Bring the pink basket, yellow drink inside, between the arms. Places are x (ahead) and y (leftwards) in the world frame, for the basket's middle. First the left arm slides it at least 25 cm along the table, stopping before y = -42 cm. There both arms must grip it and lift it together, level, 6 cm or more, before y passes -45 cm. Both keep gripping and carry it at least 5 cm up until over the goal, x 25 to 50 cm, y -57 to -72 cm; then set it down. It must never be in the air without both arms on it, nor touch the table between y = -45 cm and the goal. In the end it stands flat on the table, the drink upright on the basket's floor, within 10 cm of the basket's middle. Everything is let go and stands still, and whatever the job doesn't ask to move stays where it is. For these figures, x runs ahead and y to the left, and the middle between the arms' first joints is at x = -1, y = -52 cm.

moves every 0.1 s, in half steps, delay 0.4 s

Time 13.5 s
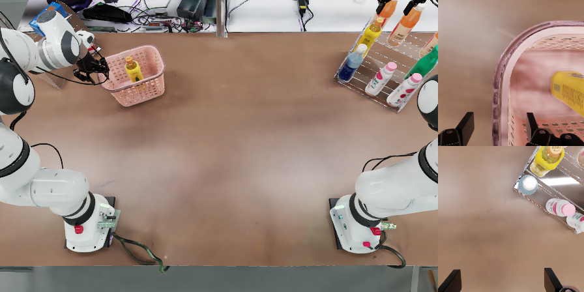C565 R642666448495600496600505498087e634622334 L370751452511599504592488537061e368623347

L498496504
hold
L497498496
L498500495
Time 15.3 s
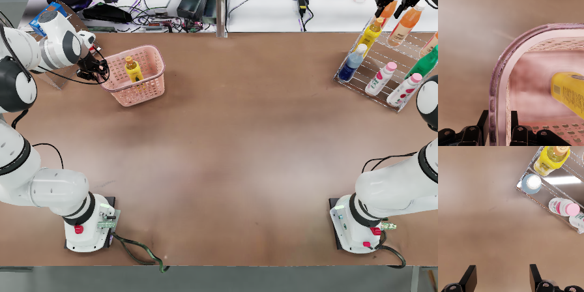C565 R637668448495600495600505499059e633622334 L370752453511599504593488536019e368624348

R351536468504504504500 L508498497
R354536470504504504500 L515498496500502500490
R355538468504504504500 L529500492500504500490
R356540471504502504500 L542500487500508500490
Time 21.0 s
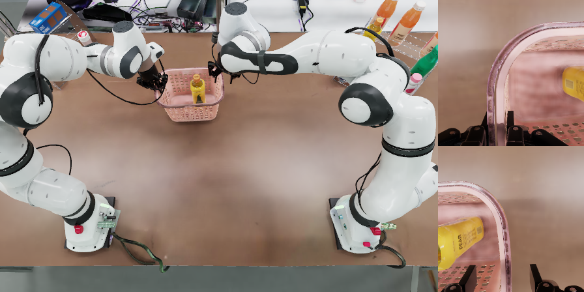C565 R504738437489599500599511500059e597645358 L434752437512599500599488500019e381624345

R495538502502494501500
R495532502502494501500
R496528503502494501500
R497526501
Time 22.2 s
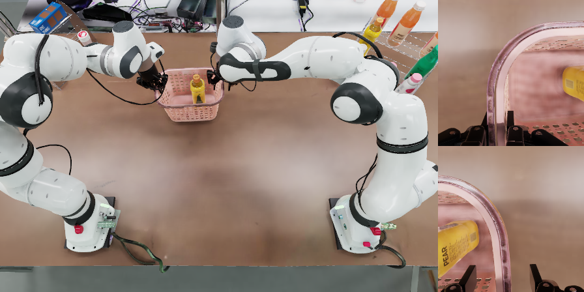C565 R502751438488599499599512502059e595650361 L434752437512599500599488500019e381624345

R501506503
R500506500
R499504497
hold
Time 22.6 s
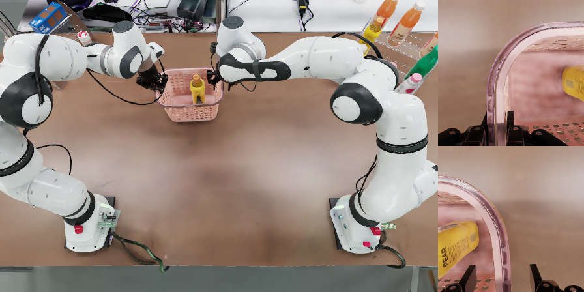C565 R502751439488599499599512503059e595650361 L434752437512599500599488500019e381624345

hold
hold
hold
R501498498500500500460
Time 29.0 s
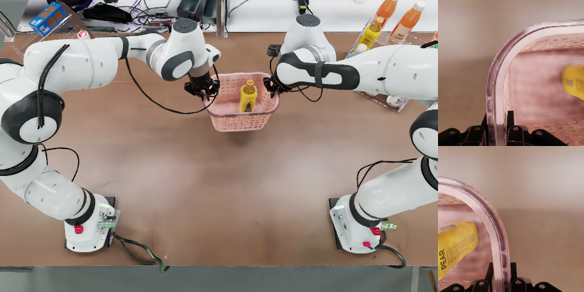C565 R556733414488599497599512503017e621620323 L488733411511599499599489500019e392625342

R513540502505496503490 L518552500
R505538507505496503490 L510546503
R501534512 L504542504
R498534513 L503540504
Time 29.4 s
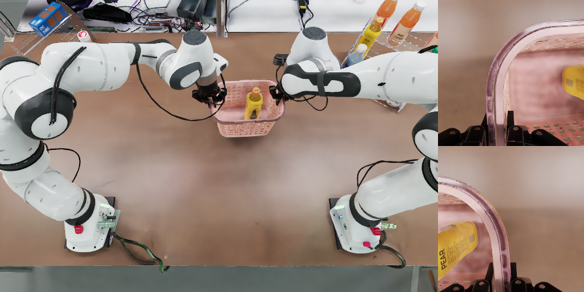C565 R562742411489599498599511502017e622619322 L494742410512599499599488498019e396628345

R496534512 L501538503503494499490
R496530512 L501534503503494499490
R496528513 L501532503503494499490
R496526513 L499530502503494499490
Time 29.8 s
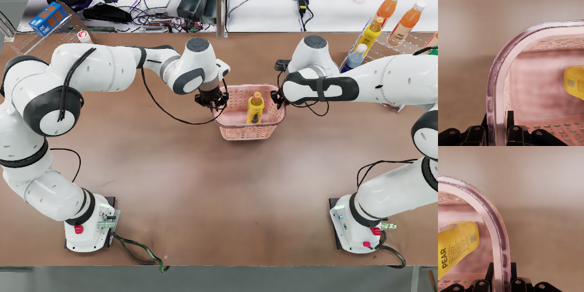C565 R563747410489599499599511502017e622620323 L495748410512599499599488498019e398630348

R496524513 L499530502503494499490
R496524513 L499530502504494497490
R495518515 L499524502505494498490
R494516513 L497524501503494499490
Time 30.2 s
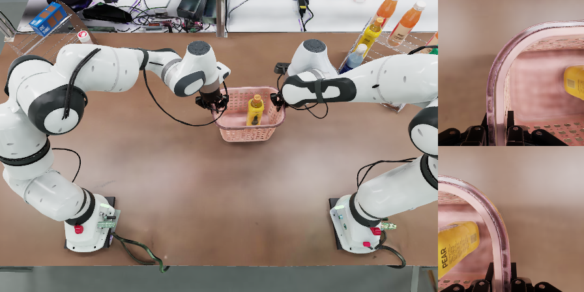C565 R563750410488599498599512502017e621620325 L495751409512599498599488498019e399631350

R494516513 L497524501503494499490
R495516511 L497524501503496499490
R495516511 L497524501503496499490
R495514511 L497524501503496499490
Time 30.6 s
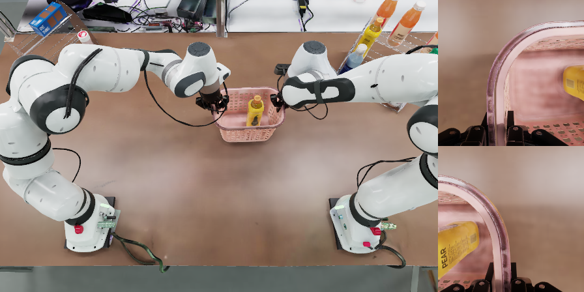C565 R563751410488599499599512502017e621620326 L495752410512599498599488498019e400632350

R493514510 L498522499
R495512506 L496522498
R493510505 L496522498
R493506505500498500540 L497518496503496499540
R494502504500498500540 L497512496503496499540
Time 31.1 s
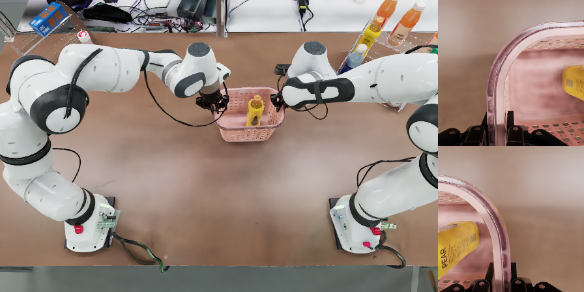C565 R563752411488599499599512502017e621621326 L495752410512599499599488499019e400632350

R495498502498498499540 L497508496502498501540
R493488505500500500531 L503500495501498498530
R494462508502500501519 L508474493502498496518
R497440510502502501506 L508454493502500496505
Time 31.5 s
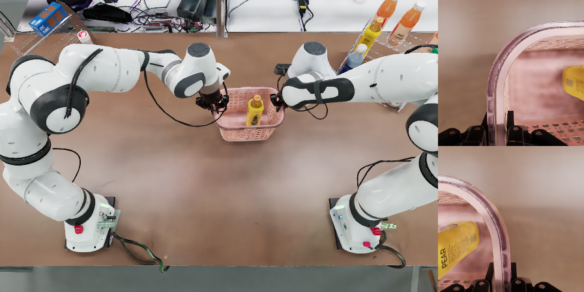C565 R563753411488599499599512504028e621621327 L495753410512599499599488500030e400632350

R503404508 L504416493
R510372503 L497382492
R514346498 L492358489
R517332493 L489348486
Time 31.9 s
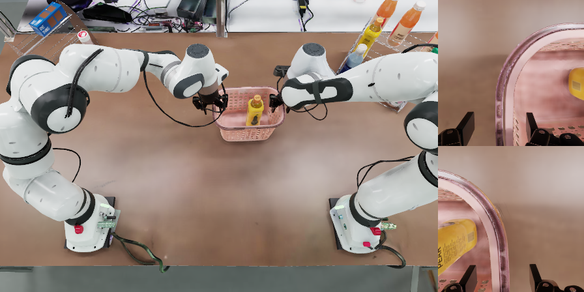C565 R563753411488599499599512504059e621621327 L494754411511599499599489500060e399631350

R515348487 L494368481
R513372484 L497392479496502496500
R504412482 L506432479496504496500
R500442482 L513460479494504495500
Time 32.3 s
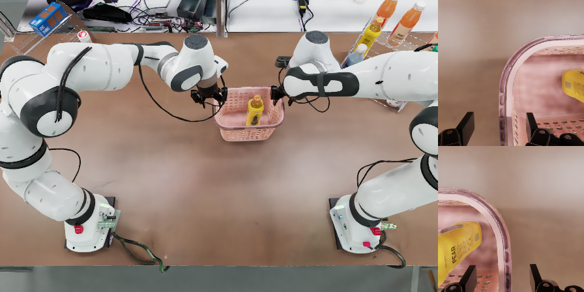C565 R565740414489599498599511504059e622620322 L492739412510599502599490501060e396628345

R497462483 L516480481494504495500
R496468485 L516486481494504495500
R496468485 L518484482495504493500
R496468487 L518484482495504493500
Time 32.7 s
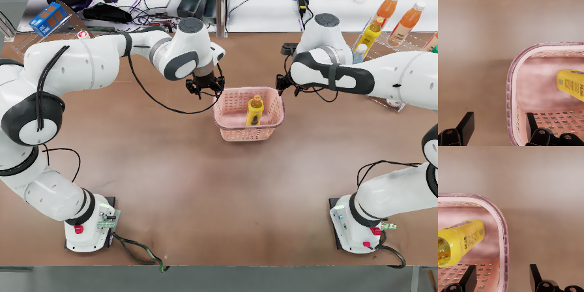C565 R567727414489599500599511504059e625618314 L489727412509600503600491502060e392624340

R496468487 L514486485494504495500
R496474489 L508486493497504496500
R499482493 L502490496
R500494496 L500494500
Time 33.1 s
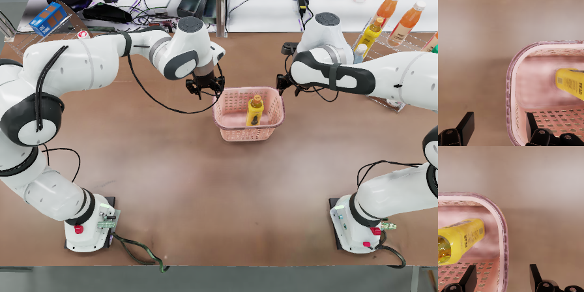C565 R567727413489599499599511504059e625618313 L490727411511599501599489502060e392624340

hold
R500508500
R500510500
R500508500
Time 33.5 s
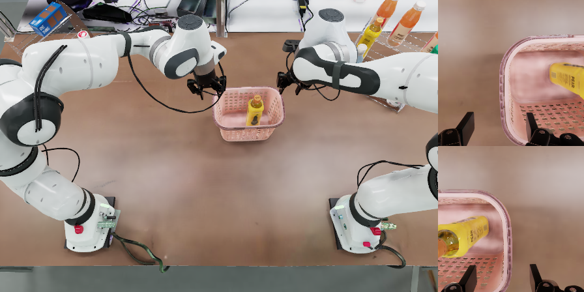C565 R566722412488599499599512503059e625618311 L492725410512599500599488500060e392624340

R497508501
R496506503
R496504503
R496502504
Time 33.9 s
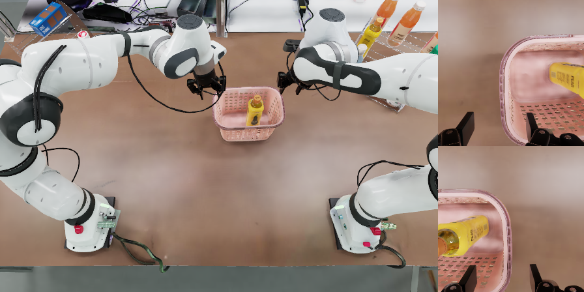C565 R566723412488599499599512503059e626618310 L492725410512599500599488500060e392624340

R496502504
R496502504
R497502505
R497502505
R498502504
R498504504
R499504502
hold
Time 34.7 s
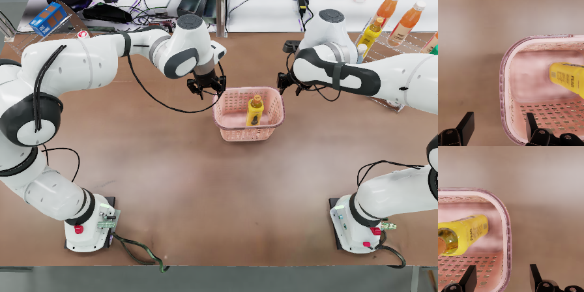C565 R566723411488599499599512503059e625618310 L492725410512599500599488500060e392624340

hold
hold
hold
hold
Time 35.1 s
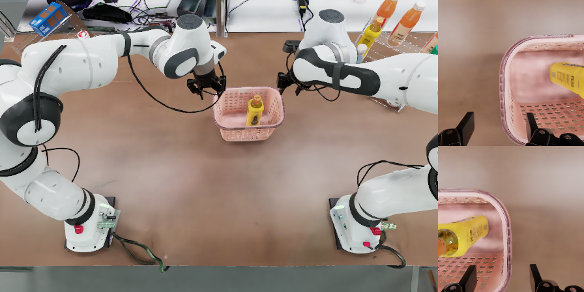C565 R566724412488599499599512503059e625618311 L492725410512599500599488500060e392624340

hold
hold
hold
hold
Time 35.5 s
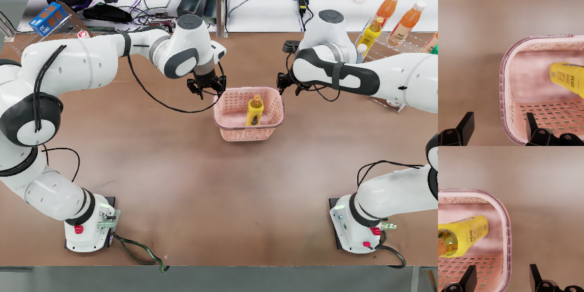C565 R566724412488599499599512503059e625618311 L492725410512599500599488500060e392624340

hold
hold
hold
hold
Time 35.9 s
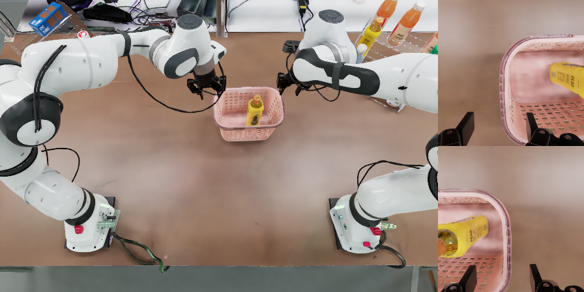C565 R566724412488599499599512503059e625618311 L492725410512599500599488500060e392624340

hold
hold
hold
hold
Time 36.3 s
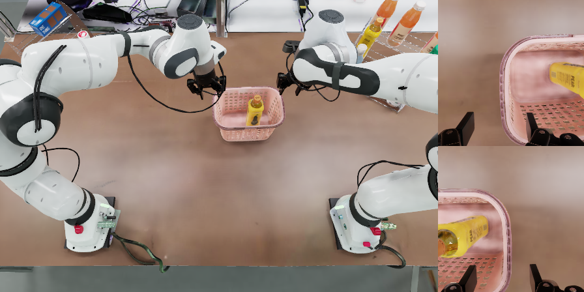C565 R566724412488599499599512503059e625618311 L492725410512599500599488500060e392624339

done
